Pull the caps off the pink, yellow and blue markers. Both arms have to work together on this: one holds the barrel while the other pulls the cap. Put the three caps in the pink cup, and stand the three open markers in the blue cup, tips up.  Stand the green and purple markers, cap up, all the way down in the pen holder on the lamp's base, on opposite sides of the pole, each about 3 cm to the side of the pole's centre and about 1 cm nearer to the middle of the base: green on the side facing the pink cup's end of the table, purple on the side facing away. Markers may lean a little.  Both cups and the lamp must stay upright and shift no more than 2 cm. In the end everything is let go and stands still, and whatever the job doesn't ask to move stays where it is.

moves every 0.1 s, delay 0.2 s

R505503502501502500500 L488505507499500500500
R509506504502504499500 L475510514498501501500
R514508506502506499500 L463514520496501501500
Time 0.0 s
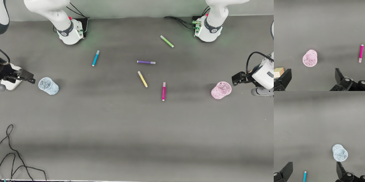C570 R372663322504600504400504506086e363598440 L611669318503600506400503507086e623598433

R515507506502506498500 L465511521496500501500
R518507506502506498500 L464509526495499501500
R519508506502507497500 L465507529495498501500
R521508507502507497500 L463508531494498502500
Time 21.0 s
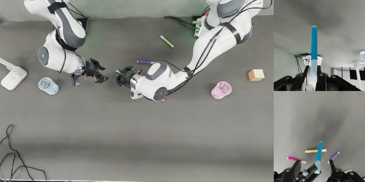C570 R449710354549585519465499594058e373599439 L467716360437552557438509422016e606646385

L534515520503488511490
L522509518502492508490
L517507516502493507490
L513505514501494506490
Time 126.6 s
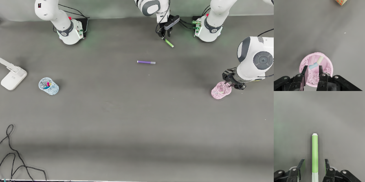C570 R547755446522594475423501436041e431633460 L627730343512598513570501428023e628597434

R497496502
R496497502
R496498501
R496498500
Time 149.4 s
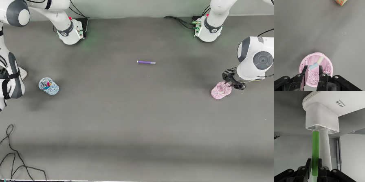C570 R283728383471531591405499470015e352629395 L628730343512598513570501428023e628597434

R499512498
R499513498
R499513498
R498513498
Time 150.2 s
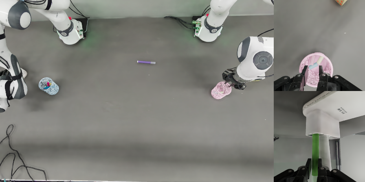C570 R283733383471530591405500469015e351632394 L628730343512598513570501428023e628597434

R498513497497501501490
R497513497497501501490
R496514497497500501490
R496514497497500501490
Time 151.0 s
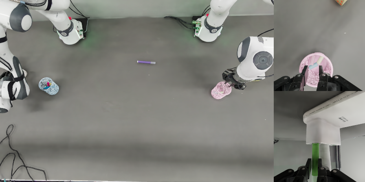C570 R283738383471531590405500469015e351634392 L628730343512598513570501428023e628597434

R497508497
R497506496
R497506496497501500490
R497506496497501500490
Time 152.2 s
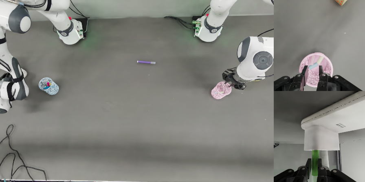C570 R282741383472534590404499470015e350635392 L628730343512598513570501428023e628597434

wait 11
R500500501
R500502501
R500502501
R500502500
R500502500500499501514
R500502500500499501512
R500502500500499501512
hold
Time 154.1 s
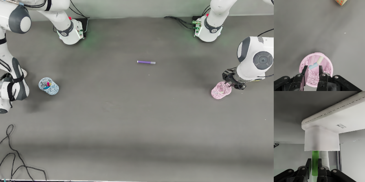C570 R282741383472533590404499470018e350635392 L628730343512598513570501428023e628597434

hold
hold
hold
hold
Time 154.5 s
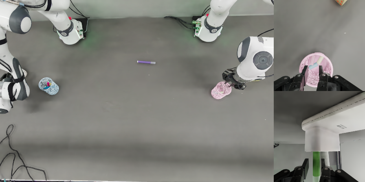C570 R282742383471533590405499470027e350636391 L628730343512598513570501428023e628597434

R498499501
R498499501
R499499501
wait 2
R506488485
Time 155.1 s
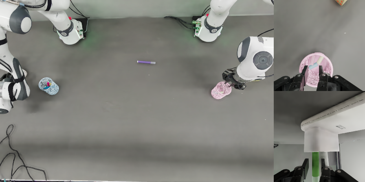C570 R282742382471533590405498470027e350636391 L628730343512598513570501428023e628597434

R511477468
R515457465499500500508
R517441468498499500508
R527442476493496501511
R535446485488492503500
R543452491485489505505
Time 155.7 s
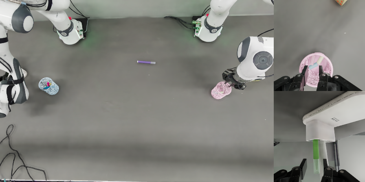C570 R285732373468533589405494468034e353633392 L628730343512598513570501428023e628597434

R549458497483488506500
R551464500481487507500
R551468502480487507500
R549469502480487507500
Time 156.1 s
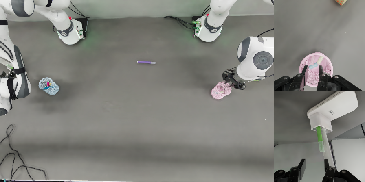C570 R296719367457542580410483460039e360621402 L628730343512598513570501428023e628597434

R548469501480487507500
R547468499480487508505
R546468498480487508505
R532476500485490505505
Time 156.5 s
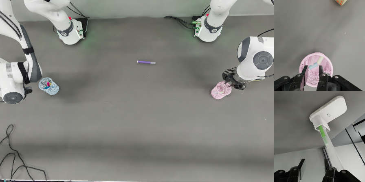C570 R310711365442550564418467453040e365608417 L628730343512598513570501428023e628597434

R518484503491494502500
R505491504495498500500
R498495503
R497497501
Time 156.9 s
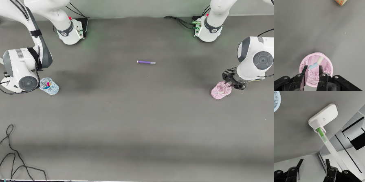C570 R321704364433554551426456449045e367602429 L628730343512598513570501428023e628597434

R497496500
R498496500
R499496500
R501496500
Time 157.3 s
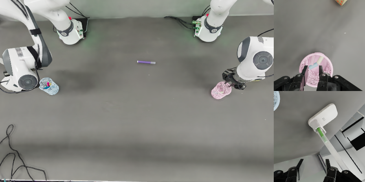C570 R320704364433555551426455450045e366601430 L628730343512598513570501428023e628597434

R502497500
R502499501
hold
hold
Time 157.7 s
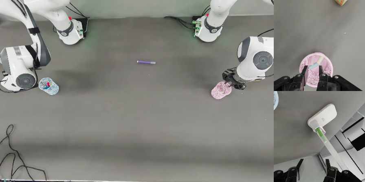C570 R320703364434556550425455451045e365601431 L628730343512598513570501428023e628597434

hold
hold
hold
hold
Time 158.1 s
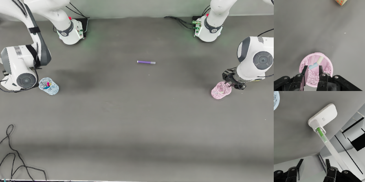C570 R320703364434556550425455451045e366601431 L628730343512598513570501428023e628597434

R510502491500498500500e504502495
R540509470498492498500e514506486
R589521443497483494500e530514474
R651536422496473489500e551524462
R632533437498479491500e546524463
R590526460501488495500e536521468
R621539464502484491500e548530466
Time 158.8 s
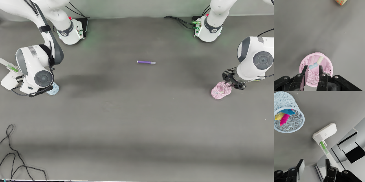C570 R344707351430563533433457440045e371602429 L628730343512598513570501428023e628597434

R684557473503476483500e567541467
R665548479503478484500e559536473
R619533491505485491500e547530480
R652546514507480488500e560540485
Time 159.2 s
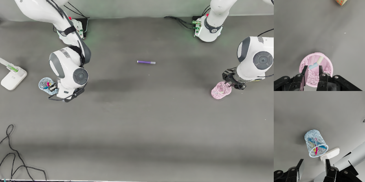C570 R384718340432572516442462428045e383608422 L628730343512598513570501428023e628597434

R608537511506488489500e543532487
R675553545509478483500e564545495
R633542539508483488500e552538497
R593532529507488492500e539531497
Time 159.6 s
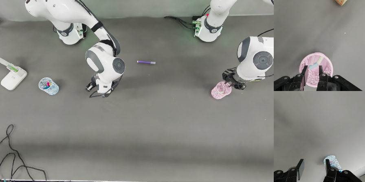C570 R425728343439579505454469417045e398616420 L628730343512598513570501428023e628597434

R623543560510483489500e551541506
R593535545509489490500e538534503
R635546589513482485500e553546514
R601536570511486490500e542538512
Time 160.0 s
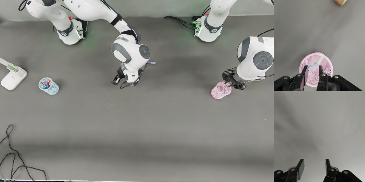C570 R461738358448585499466478408045e410623422 L628730343512598513570501428023e628597434

R614542597513484488500e548546519
R577532567510489492500e535537513
R577533575512489491500e534539515
R559528561511491493500e528534512
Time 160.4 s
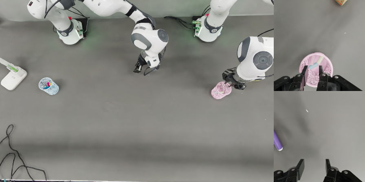C570 R493747383459591499479489403045e421631426 L628730343512598513570501428023e628597434

R542521541509494495500e521528507
R525516521506496498500
R514512507505498499500
R508510502505499499500
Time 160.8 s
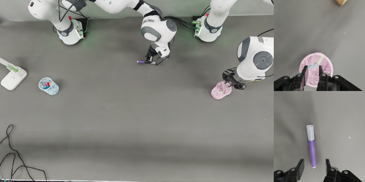C570 R509752400465594501487496401045e427637430 L628730343512598513570501428023e628597434

R506509502505499500500
R506509503505499500500
R505509502504499500500
R503507501
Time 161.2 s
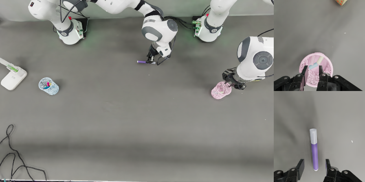C570 R511753401466594503488498401045e428638430 L628730343512598513570501428023e628597434

R501504501
hold
R499497501
R499496501
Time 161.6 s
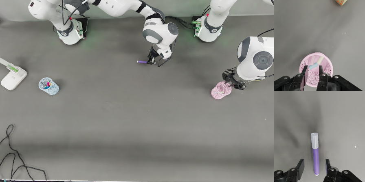C570 R511755401466594505488501401045e429641430 L628730343512598513570501428023e628597434

R499497501
R498498501
R498498501
R498498500
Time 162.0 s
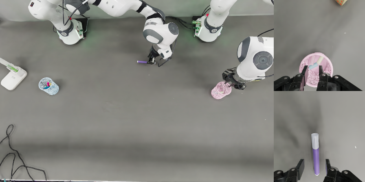C570 R512755401466594505488501401045e430641430 L628730343512598513570501428023e628597434

R498498500
R498498500
R498498500
R498498501
R498499501
R498500501
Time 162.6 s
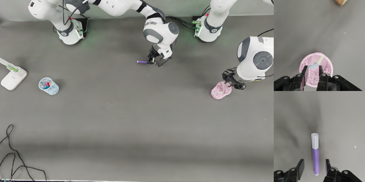C570 R512755401466594505488501401045e430641430 L628730343512598513570501428023e628597434

R497500501
R497501501
hold
hold
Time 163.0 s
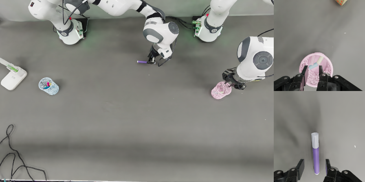C570 R512755401466594505488501401045e430641430 L628730343512598513570501428023e628597434

hold
hold
R502501499
R502501499
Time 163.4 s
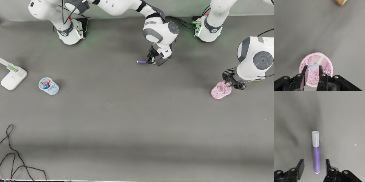C570 R511755401465594505488501401045e429640430 L628730343512598513570501428023e628597434

R502508499
R501514499
R500518500
R500519500
R501519500
R503517499
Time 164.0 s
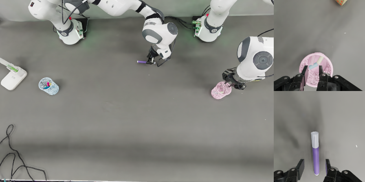C570 R510756401466594504489500401045e429640430 L628730343512598513570501428023e628597434

R504516499
R505516499
R505517499
R505515499
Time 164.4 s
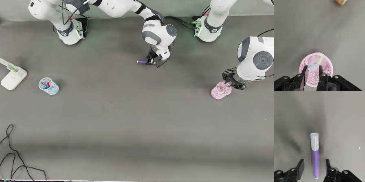C570 R510760402466594505489501401045e430641430 L628730343512598513570501428023e628597434

R505512498
R505510498
R505508498
R506507498
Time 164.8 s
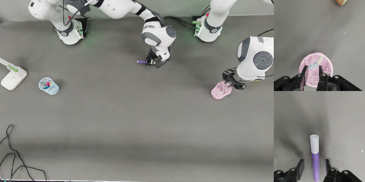C570 R509762402466594505489501401045e430642430 L628730343512598513570501428023e628597434

R505507498
R505506498
R505505498
R505503498
R504501499
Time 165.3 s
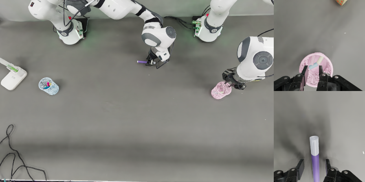C570 R510763402466594505488501401045e430643430 L628730343512598513570501428023e628597434

R502499499
R500498500
R499498501
R498498501
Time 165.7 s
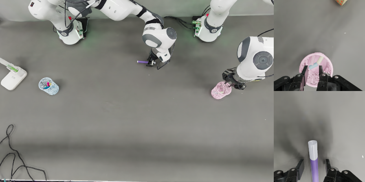C570 R511764401467594505488501401045e431645429 L628730343512598513570501428023e628597434

R497498501
R498498501
R498499501
hold
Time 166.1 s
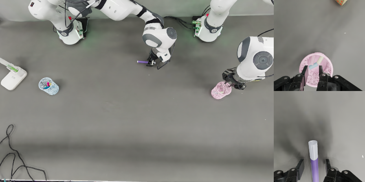C570 R511764401466594505488501401045e431645429 L628730343512598513570501428023e628597434

hold
hold
hold
R499499500500500500460
R499499500500500500460
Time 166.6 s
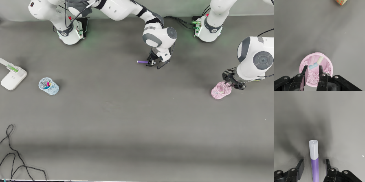C570 R511764401466594505488500401045e431645429 L628730343512598513570501428023e628597434

R499499500500500500460
R499499500500500500472
R495478501501500499485
R491456502502500498485
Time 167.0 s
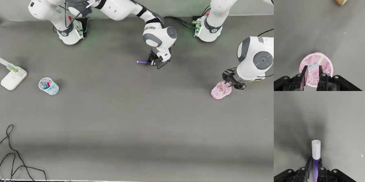C570 R511764401466594504488500401015e431644430 L628730343512598513570501428023e628597434

R472444504507500494485
R454438507511501491490
R436441510515501488490
R444460508513500490490
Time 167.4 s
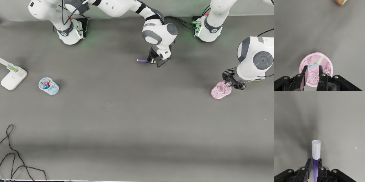C570 R510755401468595505488501401015e427638430 L628730343512598513570501428023e628597434

R440464510513500488490
R440467514513500487490
R437464516515501485490
R432458514515501484490
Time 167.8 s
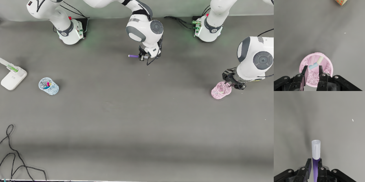C570 R495741401476596517487514402015e411620429 L628730343512598513570501428023e628597434

R430454511514501483490
R430452510513502482490
R431452511513502482490
R432453512513502483490
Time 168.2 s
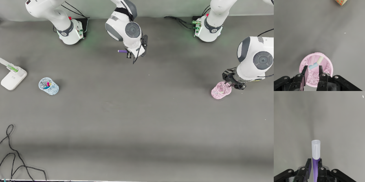C570 R478730405489594533488532406015e394607434 L628730343512598513570501428023e628597434

R433453512513502483490
R435453510513502482490
R437453510513503481490
R439452510513503481490
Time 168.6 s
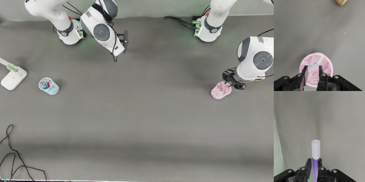C570 R458717408501588547492547412015e378598446 L628730343512598513570501428023e628597434

R440452510513503480490
R442452510513503480490
R444452509513504480490
R465466507509503483490
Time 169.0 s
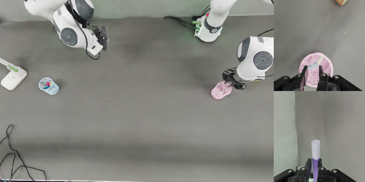C570 R437703410513580559497560420015e367595457 L628730343512598513570501428023e628597434

R485479504505503487490
R501491503501502491490
R508496503500501493490
R508497502500500493490
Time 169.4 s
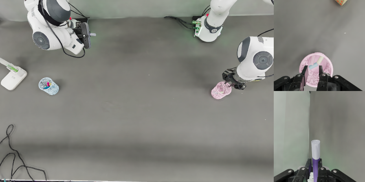C570 R424694412523572566501568426015e360595464 L628730343512598513570501428023e628597434

R508496501499500493490
R506497500499500495490
R504498499499501496490
R502499499
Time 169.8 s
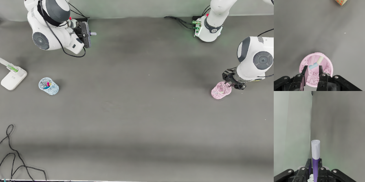C570 R425693412525570567504568427015e360595464 L628730343512598513570501428023e628597434

hold
hold
hold
hold
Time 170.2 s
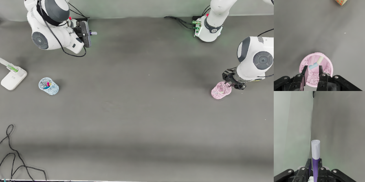C570 R426693412527570566505568427015e360595464 L628730343512598513570501428023e628597434

R498500498e500500500
R494500494500501500490e501500499
R486501488499502499490e501500499
R476501480499504498490e502500500
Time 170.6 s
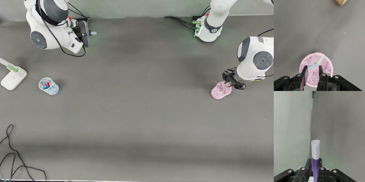C570 R426693412528570566505567426015e359595465 L628730343512598513570501428023e628597434

R464502472498506497490e503500500
R451503467497507496490e503500501
R439503465496508496490e504500501
R429503467496509496490e504500501
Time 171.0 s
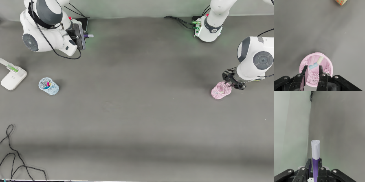C570 R421693407534570563504566425015e360595465 L628730343512598513570501428023e628597434

R421502471496510496490e505500501
R413501476496510495490e505500502
R407501483495511495490e506500501
R402501491494512495490e506500501
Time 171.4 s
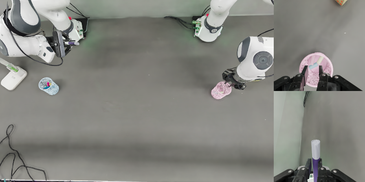C570 R402694395546570554499561421015e360595466 L628730343512598513570501428023e628597434

R399500501494513495490e507500501
R398500512494513496490e507500501
R399499523493514496490e508500500
R402499533493514496490e508500499
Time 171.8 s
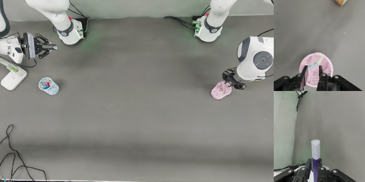C570 R373695391559570540492554417015e362595466 L628730343512598513570501428023e628597434

R407498544493514496490e508500499
R414498553493514497490e508500498
R422498561492514497490e507500497
R431497567492514498490e507500496
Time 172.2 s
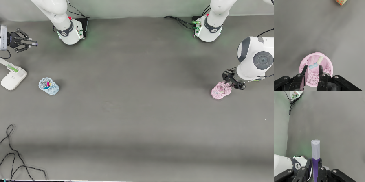C570 R344695399568570521480546414015e364595467 L628730343512598513570501428023e628597434

R441496572493513498490e507500496
R452496574493513498490e506500495
R462496574494512499490e506500495
R471495573494511499490e505500494
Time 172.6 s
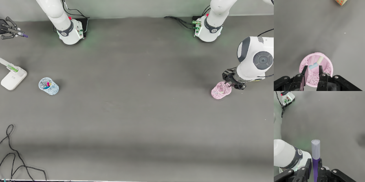C570 R323696418572569501466536413015e366596466 L628730343512598513570501428023e628597434

R479495570495510499490e504500494
R486495565496509499490e503500494
R492495559497508500490e503500495
R496494552497507500490e502500495
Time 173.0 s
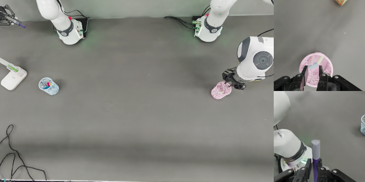C570 R314695437571568483454528416015e368596466 L628730343512598513570501428023e628597434

R499494545498505499490e501500496
R502494537500503499490e500500496
R503495527e499500497
R502495519503499498490e499500498
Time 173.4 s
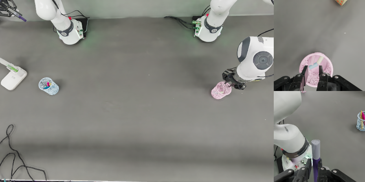C570 R312695450568568472445521419015e369596465 L628730343512598513570501428023e628597434

R502495514503498498490
R502495512503498498490
R502495512503498498490
R502495512503498498490
